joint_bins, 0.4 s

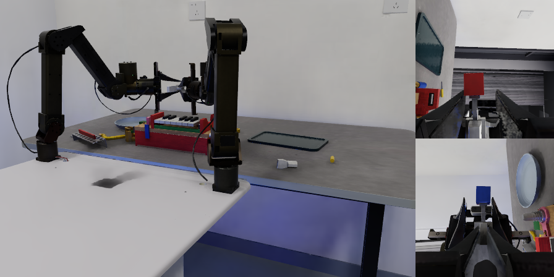R joints 33 88 37 49 -27 89, 330 -3 206, 51 86 -6, -6 -3 -100, 7. L joints -23 96 41 56 38 -93, 364 27 210, 48 -88 0, 6 3 100, 31. Camera -817 -631 371, 88 40 -26, 41 -91 -1

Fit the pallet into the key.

128 128 128 128 127 127 0 127 129 127 131 127 128 99
